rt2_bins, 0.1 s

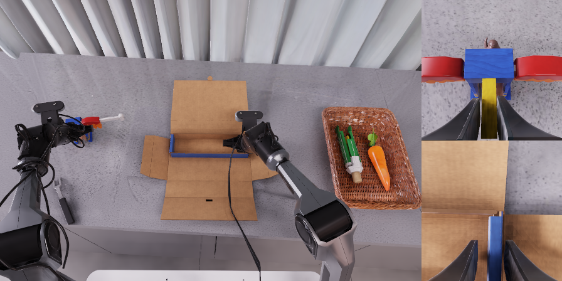R 448 -122 22, 39 1 -92, 0 -100 -1, 21. L 446 413 97, 55 13 -82, 23 -97 0, 13. Camera -3 -10 854, 49 0 -87, 1 -100 0

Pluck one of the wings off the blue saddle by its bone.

0 128 128 128 128 128 128 198 128 128 128 128 128 128 223
